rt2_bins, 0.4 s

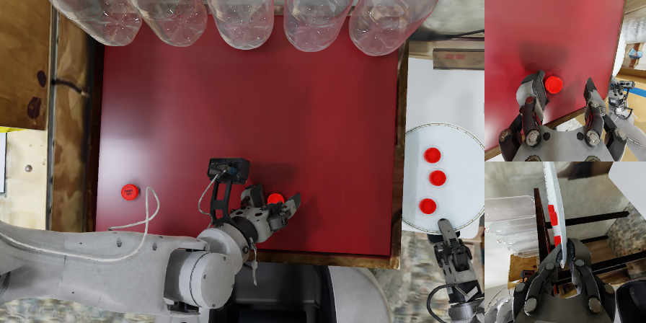R 216 -313 -58, 94 23 -25, -25 -5 -97, 6. L 262 -5 37, 43 -50 -75, 1 -83 56, 61. Camera 308 2 1018, 2 6 -100, 1 -100 -6

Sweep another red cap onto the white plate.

0 128 129 128 128 128 128 255 142 69 130 123 128 127 127
